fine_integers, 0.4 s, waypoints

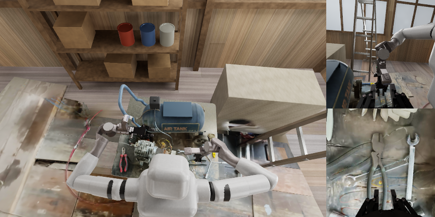R 261 -208 60, -3 27 -96, 100 3 -2, 22. L 324 92 375, -10 -99 2, -99 11 10, 28. Camera -89 12 1370, 51 2 -86, 2 -100 -1
26126,-20850,5980,-20430,-20885,-2515,2200,32403,9233,37481,11700,-11704,10621,2771

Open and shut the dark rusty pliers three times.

26393,-20837,9235,-20440,-20962,-2661,2270,32418,9230,37487,11717,-11715,10626,2836
